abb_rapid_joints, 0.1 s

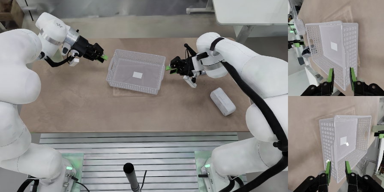R joints 11 -9 3 -146 76 135 149, 456 -165 114, 16 75 -64, 13 63 77, 30. L joints -13 13 8 -116 -54 108 -142, 529 179 111, -16 -74 -65, 14 63 -76, 33. Camera -173 -26 1063, 45 0 -89, -1 -100 0
T_ROB_R: MoveAbsJ [11.0,-8.7,2.5,-145.9,75.7,134.6,149.4], vmax, fine, tool0;
T_ROB_R: g_MoveTo 30.3;
T_ROB_L: MoveAbsJ [-12.9,12.6,8.3,-116.2,-54.2,108.2,-141.8], vmax, fine, tool0;
T_ROB_L: g_MoveTo 32.8;

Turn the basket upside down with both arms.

T_ROB_R: MoveAbsJ [11.2,-8.0,2.6,-145.9,76.7,135.2,148.2], vmax, fine, tool0;
T_ROB_L: MoveAbsJ [-12.9,13.2,8.2,-116.3,-55.0,108.5,-141.2], vmax, fine, tool0;
T_ROB_L: g_MoveTo 32.7;
